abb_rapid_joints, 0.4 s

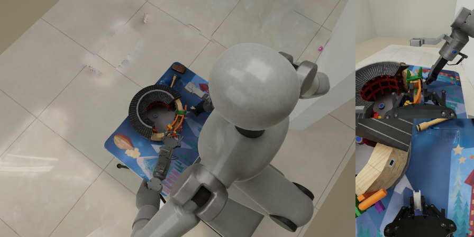R joints -20 30 -37 -102 53 27 -38, 252 -146 51, 44 9 -90, 7 -100 -6, 13. L joints -14 47 83 -79 -30 -48 -12, 235 33 186, 35 -93 -9, -94 -35 0, 17. Camera 14 285 1431, 19 -23 -95, -78 -63 0
T_ROB_R: MoveAbsJ [-19.8,30.3,-37.0,-101.5,52.6,27.2,-37.9], vmax, fine, tool0;
T_ROB_R: g_MoveTo 12.9;
T_ROB_L: MoveAbsJ [-13.5,47.2,83.2,-79.4,-30.1,-47.6,-11.7], vmax, fine, tool0;
T_ROB_L: g_MoveTo 16.9;

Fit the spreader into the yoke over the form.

T_ROB_R: MoveAbsJ [-26.1,43.9,-42.7,-97.4,33.6,-6.4,-14.6], vmax, fine, tool0;
T_ROB_R: g_MoveTo 0.0;
T_ROB_L: g_MoveTo 17.2;
